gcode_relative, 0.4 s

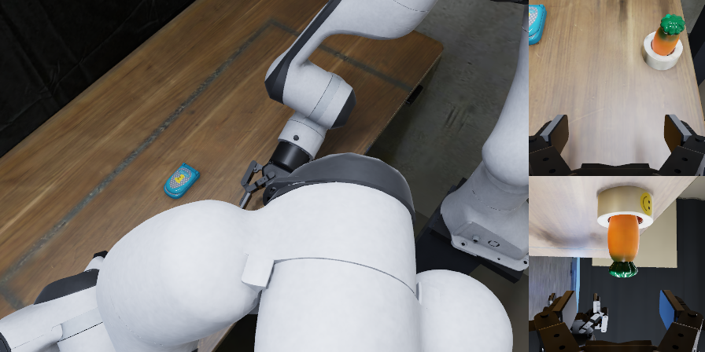R 372 71 118, -9 94 -33, -99 -10 -2, 68. L 437 312 137, 0 -64 -76, -100 -1 0, 76. Camera 110 414 986, 31 -42 -86, -81 -59 0

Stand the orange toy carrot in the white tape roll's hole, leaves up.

T1 G91 G1 X0.0 Y0.0 Z0.0 A0.1 B0.2 C0.2 S67.8
